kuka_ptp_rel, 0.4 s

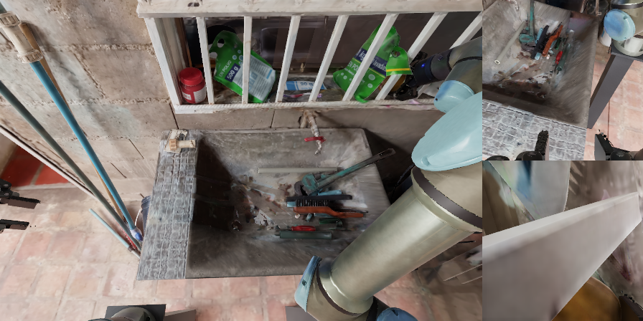R joints 51 -67 90 -138 -63 -111, 718 -551 241, 57 12 -81, -81 23 -54, 79. L joints 122 -110 107 -63 -129 296, 230 401 362, 4 -71 -71, -97 -20 15, 41. Camera 83 14 773, 52 -3 -85, -3 -100 1

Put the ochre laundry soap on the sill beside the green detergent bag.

R: PTP_REL {A1 0.03, A2 0.02, A3 0.00, A4 -0.03, A5 -0.04, A6 0.12}
R: GRIP(87.6)
L: GRIP(40.2)
